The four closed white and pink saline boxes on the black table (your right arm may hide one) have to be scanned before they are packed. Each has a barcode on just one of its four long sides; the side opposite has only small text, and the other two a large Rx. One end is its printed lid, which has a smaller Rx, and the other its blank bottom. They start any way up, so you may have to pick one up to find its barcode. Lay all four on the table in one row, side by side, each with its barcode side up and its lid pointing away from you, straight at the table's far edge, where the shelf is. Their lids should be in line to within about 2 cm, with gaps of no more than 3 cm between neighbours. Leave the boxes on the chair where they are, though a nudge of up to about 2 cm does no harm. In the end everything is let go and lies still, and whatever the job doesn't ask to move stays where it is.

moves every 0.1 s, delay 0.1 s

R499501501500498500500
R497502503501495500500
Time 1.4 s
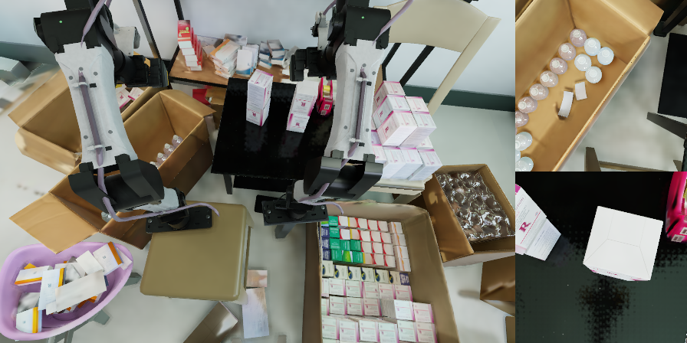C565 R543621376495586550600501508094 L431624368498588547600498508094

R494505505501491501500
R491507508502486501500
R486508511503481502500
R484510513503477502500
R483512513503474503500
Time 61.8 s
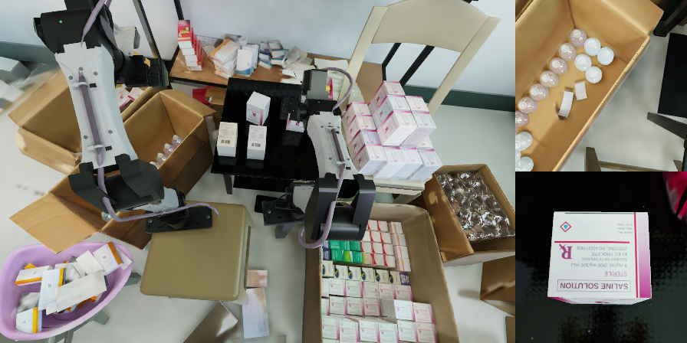C565 R544664379509578562599500486094 L431624368498588547600499508094

R499510502498497501500
R499509502498497501500
R499508502498497501500
R498508502498497501500
R498507501499497501500
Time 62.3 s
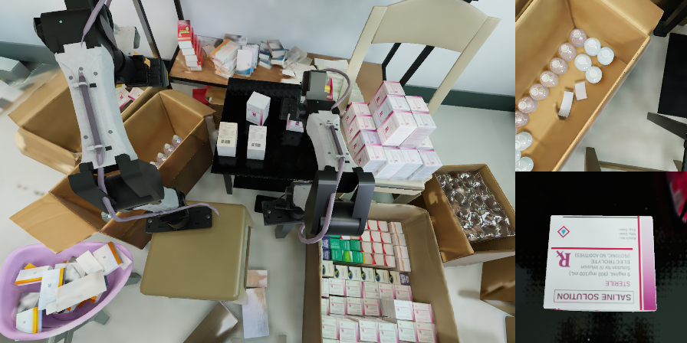C565 R544666380509578561599500486094 L431624368498588547600499508094

R498506500499497501500
R498505499499497501500
R498504499499497501500
R498503499499497501500
R498503499498497501500
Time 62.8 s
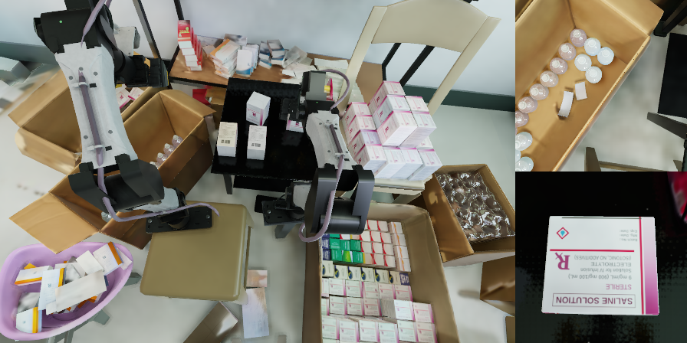C565 R544667381508578561599500486094 L431624368498588547600499508094

R498503499499497501500
R498503499499497501500
R498503499499497501500
R498503499499497501500
R498503499499497501500
R499503499499497501500
R499503499499497501500
R499502499
R498502499
R499502499
R499502499
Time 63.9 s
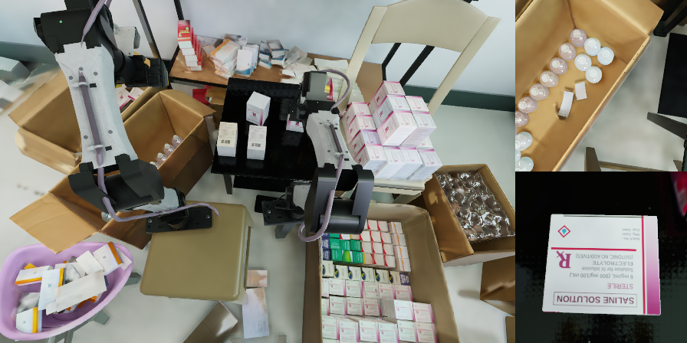C565 R544667381507579561599500487094 L431624368498588547600499508094

R499502499
R499502499
R499502499
R499502499
R499502499
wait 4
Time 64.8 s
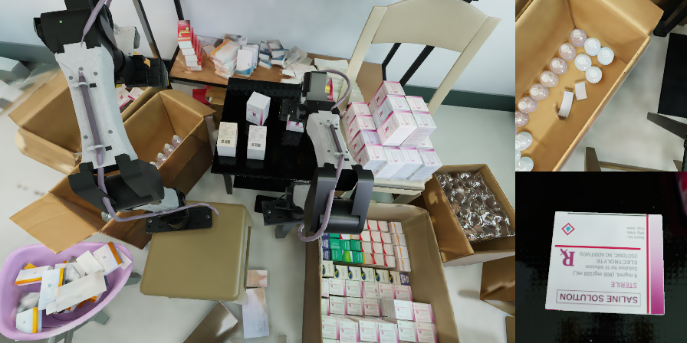C565 R544667380506579561599501489094 L431624368498588547600499508094

R500506505499502500500
R500511510499504500500
R501519517500504500500
R502524520500504500500
R503526518499504500500
